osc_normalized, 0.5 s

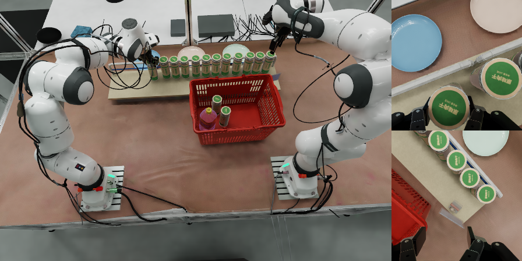R 539 -433 346, 0 0 -100, 71 -70 0, 66. L 640 244 189, 25 -7 -97, -37 -93 -3, 54. Camera -293 11 1165, 44 -1 -90, -6 -100 -2

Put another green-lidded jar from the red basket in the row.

[0.000, 0.000, 0.000, 0.000, 0.000, 0.000, -0.48, 0.003, -0.004, -0.003, -0.007, 0.005, -0.005, 0.68]
